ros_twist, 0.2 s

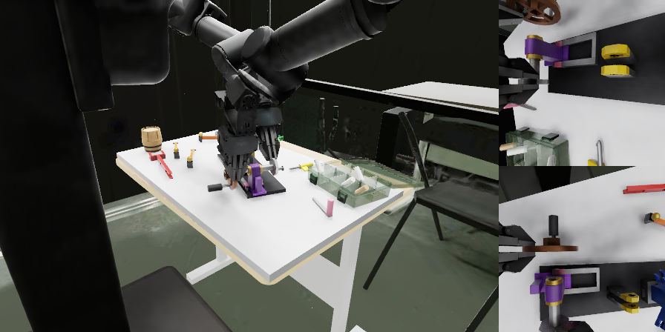R 138 -136 84, 9 24 -97, 94 -35 0, 8. L 272 -119 94, -15 -44 -88, 94 -33 0, 8. Camera -279 -695 402, 59 71 -40, 77 -64 0

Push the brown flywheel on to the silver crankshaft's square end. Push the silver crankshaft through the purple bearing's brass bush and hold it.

right_twist: {linear: {x: 0.000, y: 0.000, z: 0.000}, angular: {x: 0.00, y: 0.00, z: 0.00}}
right_gripper: {position: 0.000}
left_twist: {linear: {x: -0.012, y: 0.007, z: 0.000}, angular: {x: 0.00, y: 0.00, z: 0.00}}
left_gripper: {position: 0.000}
